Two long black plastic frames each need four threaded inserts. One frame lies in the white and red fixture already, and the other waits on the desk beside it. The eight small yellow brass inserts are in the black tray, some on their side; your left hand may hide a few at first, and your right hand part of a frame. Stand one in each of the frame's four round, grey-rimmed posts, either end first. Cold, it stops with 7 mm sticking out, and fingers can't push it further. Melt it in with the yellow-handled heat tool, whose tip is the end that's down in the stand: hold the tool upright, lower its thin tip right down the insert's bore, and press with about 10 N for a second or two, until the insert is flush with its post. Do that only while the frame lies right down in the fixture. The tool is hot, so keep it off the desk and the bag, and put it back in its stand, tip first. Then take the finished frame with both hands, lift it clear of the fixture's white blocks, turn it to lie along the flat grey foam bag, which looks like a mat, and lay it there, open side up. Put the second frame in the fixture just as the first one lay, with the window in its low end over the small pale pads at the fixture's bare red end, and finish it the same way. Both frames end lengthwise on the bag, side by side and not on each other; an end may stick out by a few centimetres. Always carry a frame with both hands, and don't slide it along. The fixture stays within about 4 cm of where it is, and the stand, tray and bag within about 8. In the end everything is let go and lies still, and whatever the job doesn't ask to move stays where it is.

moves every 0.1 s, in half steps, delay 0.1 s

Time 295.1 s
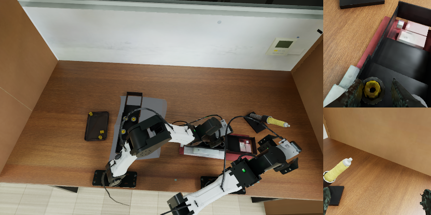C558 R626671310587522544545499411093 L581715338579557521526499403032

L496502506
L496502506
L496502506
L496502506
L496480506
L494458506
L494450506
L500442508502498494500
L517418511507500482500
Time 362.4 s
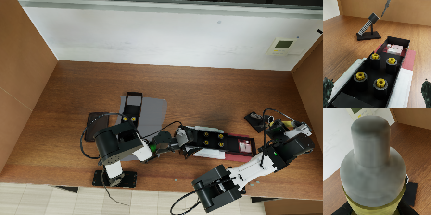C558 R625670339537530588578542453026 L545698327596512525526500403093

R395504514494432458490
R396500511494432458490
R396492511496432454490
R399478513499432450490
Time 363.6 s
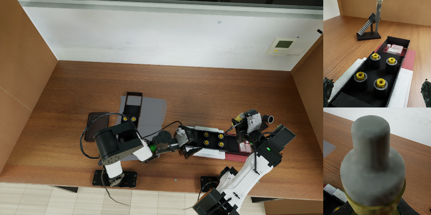C558 R579670342467537587591487540026 L545698327596512525526500403093

R470550494
R486546495489502511490
R500538500489502515490
R498536500489502513490
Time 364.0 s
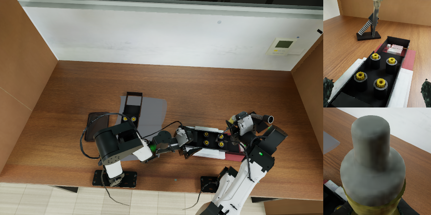C558 R575672341468536588589480541026 L545698327596512525526500403093

R498534500489500513490
R498532500491500513490
R498526500493500510490
R496516500494500508490
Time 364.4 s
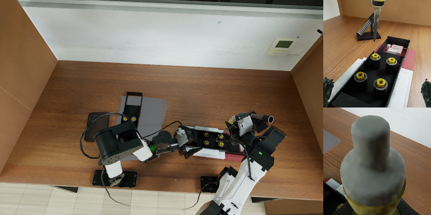C558 R575675341467538587590484541026 L545698327596512525526500403093

R498506500
hold
hold
hold
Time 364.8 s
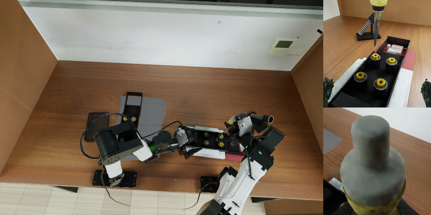C558 R575677341466538586590487541026 L545698327596512525526500403093

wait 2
R500508504496498504490
R502516506492498508490
R504522508489498513490
R505522510489498513490
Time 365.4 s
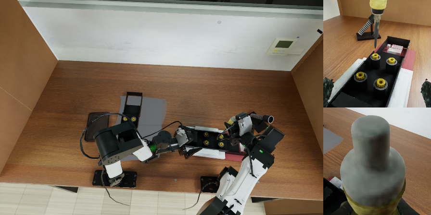C558 R576679342465541584591493542026 L545698327596512525526500403093

R502512506494498508490
R498504502
R496496500
R496496500
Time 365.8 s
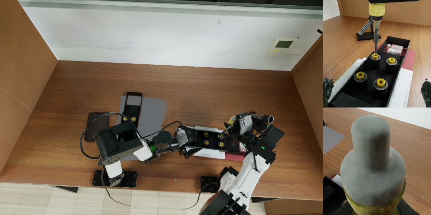C558 R577681342463542583591497542026 L545698327596512525526500403093

R496494500
R496496500
R496496500
R498496500
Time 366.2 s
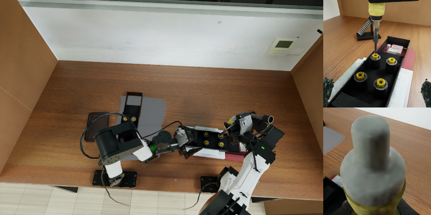C558 R576681342463542583591497542026 L545698327596512525526500403093

hold
hold
hold
hold
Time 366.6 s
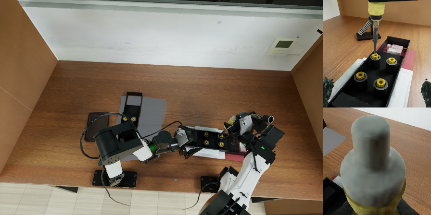C558 R576681342462541583590497543026 L545698327596512525526500403093

R498498496
R496496494
R496498496
hold
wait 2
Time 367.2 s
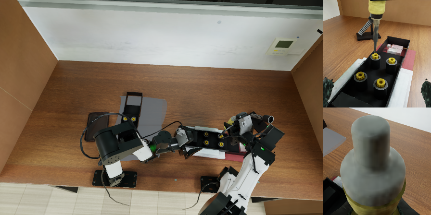C558 R576680342462541583590496543026 L545698327596512525526500403093

hold
R502506500496500504490
R504512502492500506490
R506518504490500509490
R508520506490500507490
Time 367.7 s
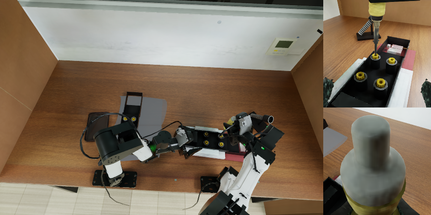C558 R575681342461542582590500543026 L545698327596512525526500403093

R510520507490502507490
R515528509486504507490
R516530507484504507490
R518534505484506505490
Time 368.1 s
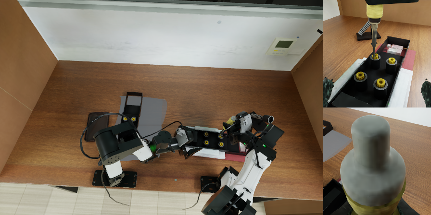C558 R576684343457542580589507545026 L545698327596512525526500403093

R514520503490504501490
R512520501490506499490
R506532494498504492490
R499542486503504486490
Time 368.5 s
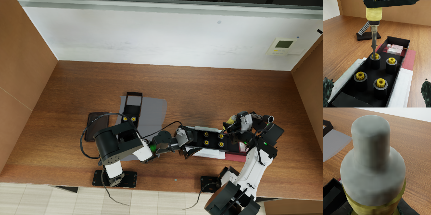C558 R576684344456541580589508545026 L545698327596512525526500403093

R497556484501504486490
R501566486495506490490
R507572490488508495490
R512558495490508493490
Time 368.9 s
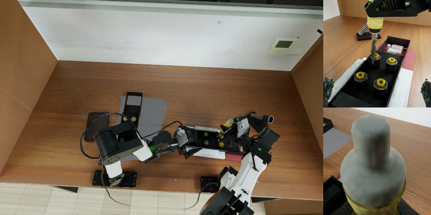C558 R574691341457541581589504545026 L545698327596512525526500403093

R512526503497504490490
R512518503498504492490
R514518501498504492490
R514520501496504492490
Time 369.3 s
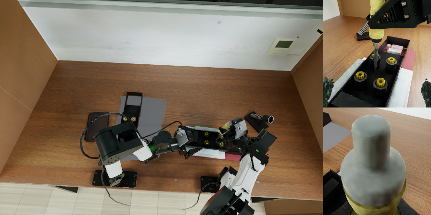C558 R573692341457540581589503545026 L545698327596512525526500403093

R512520501496504492490
R512520501496504492490
R514522499496506492490
R512522499496506492490
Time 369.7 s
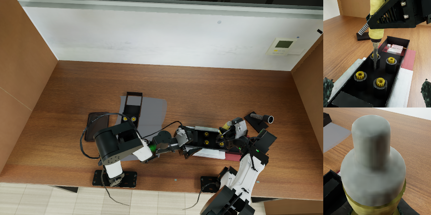C558 R574692342457540581589503546026 L545698327596512525526500403093

R510520499496504494490
R510522497494504494490
R510522497494504494490
R510522497494504494490
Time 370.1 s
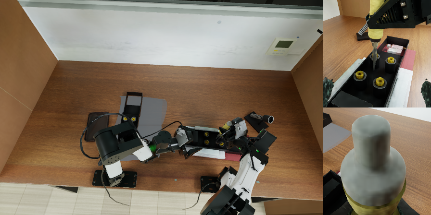C558 R573692342456539581588502547026 L545698327596512525526500403093

R510524497494506494490
R510524497494506494490
R510524497492506494490
R510524497492506494490
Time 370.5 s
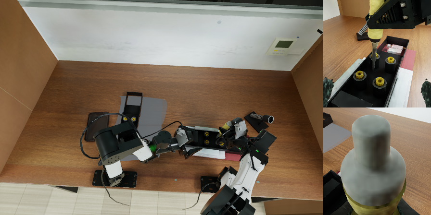C558 R573692342456539581588501547026 L545698327596512525526500403093

R510524497492506494490
R512524497492508494490
R512524497492508494490
R512524497492508496490
R512524497492508496490
R510524497490508497490
R510524497490508497490
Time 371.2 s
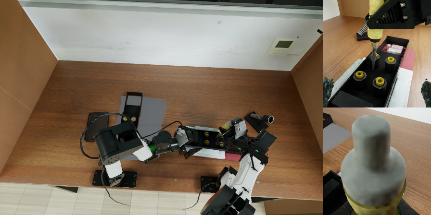C558 R573692342456538581588501547026 L545698327596512525526500403093

R512524497490508495490
R514524497490508495490
R514524497490508495490
R512522497490508495490
R508498506494508492490
R507472514495508490490
R507458516498508492490
R509444516500510494490
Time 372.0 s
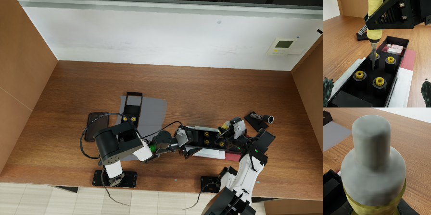C558 R573692342458542580588500547026 L545698327596512525526500403093

R509432514504508496490
R505422512508504496490
R503412512512500495490
R501406510514498495490
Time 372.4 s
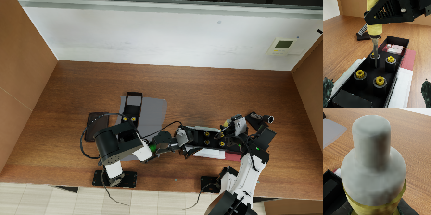C558 R574689343462546580591502542026 L545698327596512525526500403093

R494420504510496499490
R492436500508496502490
R490448501508496502490
R490452503512496501490
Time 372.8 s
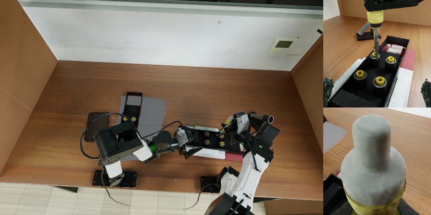C558 R574685342462548579591503541026 L545698327596512525526500403093

R492450504514494499490
R490450505514494501490
R490450505514494501490
R490450505514494501490
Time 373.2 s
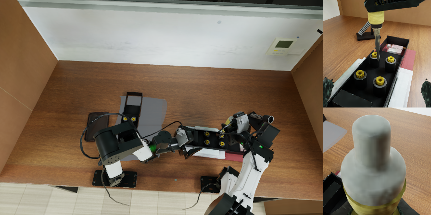C558 R575684343463548579591502541026 L545698327596512525526500403093

R490458505510494503490
R490472503506496504490
R492486500504496504490
R494494498
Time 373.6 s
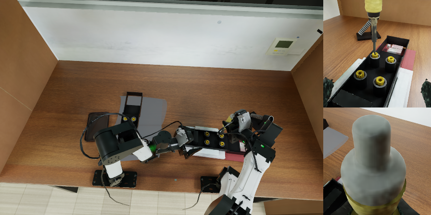C558 R574679343461544581590500543026 L545698327596512526526500403093

R496498500
hold
hold
hold
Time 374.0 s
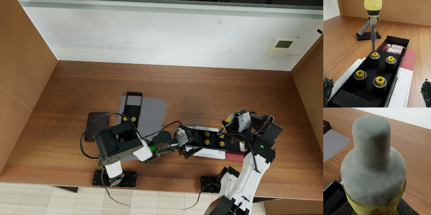C558 R573678343460543581590501544026 L545698327596512526526500403093

R508502500502502498490
R514502497504504496490
R518504497506504494490
R520508497508504492490
R516514497506502494490
R514522497504502494490
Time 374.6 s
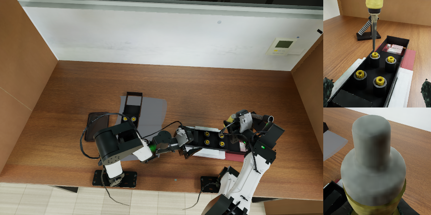C558 R575677343462541583591498542026 L545698327596512526526500403093

R508526498
R506528496
R504526496
R504526496
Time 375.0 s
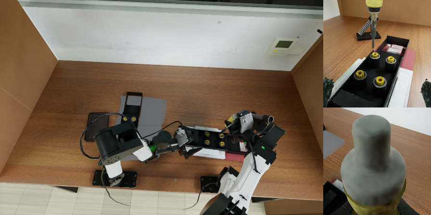C558 R576677343463540584591495542026 L545698327596512526526500403093

R504524496
R504526496
R502520496
R502512498
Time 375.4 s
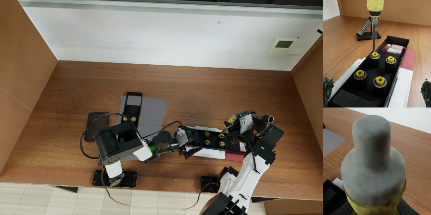C558 R576680343463541583591496542026 L545698327596512526526500403093

R502504498
hold
hold
hold
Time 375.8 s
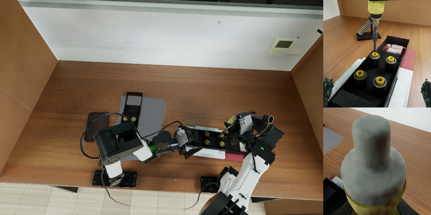C558 R576680343464541583591496542026 L545698327596512526526500403093

hold
R500506502496500504490
R502510502494500506490
R502514504492500506490
R502514504492500508490
R502514504492500506490
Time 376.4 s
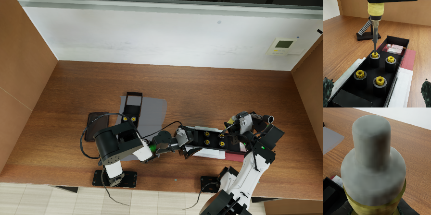C558 R577682343463542583591498542026 L545698327596512526526500403093

R502514504492500506490
R504512504494500504490
R504512502494502504490
R502510500494502504490
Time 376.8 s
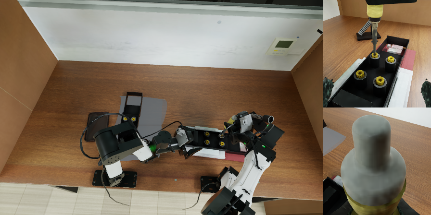C558 R577682343461542582590500543026 L545698327596512526526500403093

R502508500494502504490
R502508500494502504490
R502508500494502504490
R502508500494502504490
hold
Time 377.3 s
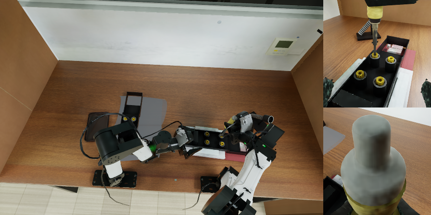C558 R577683344462543582591501542026 L545698327596512526526500403093

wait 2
R500506500
R502512500
R500520498
R500524498500500500490
R498528496
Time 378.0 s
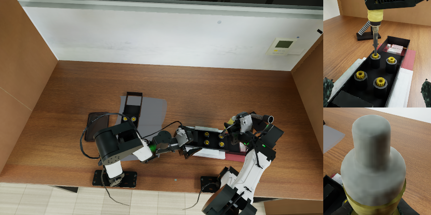C558 R577686343461544581591503542026 L545698327596512526526500403093

R496528496504498498490
R498528498
R498528498
R498532496
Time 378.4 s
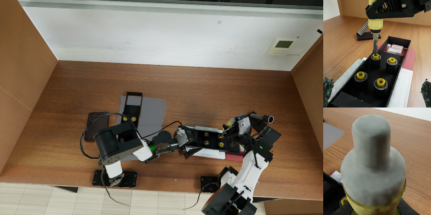C558 R577689343461542582591501543026 L545698327596512526526500403093

R498534496
R500536496
R500536494494502498490
R500534494492502498490
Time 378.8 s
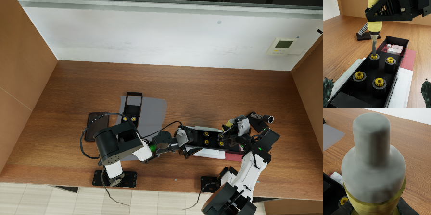C558 R577689344460540583590500544026 L545698327596512526526500403093

R500534494492502498490
R502534494492502496490
R502534494492502498490
R502534494492502498490
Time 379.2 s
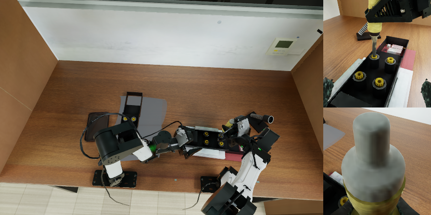C558 R577690343460540583590500544026 L545698327596512526526500403093

R502532496492502498490
R502532496492502498490
R502530496492504498490
R502530496492504498490
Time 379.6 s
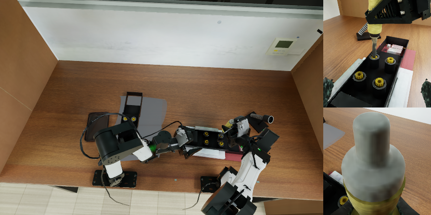C558 R577690343460540583590500544026 L545698327596512526526500403093

R502530496492504498490
R504530494492504498490
R504532494492504498490
R502532494492504498490
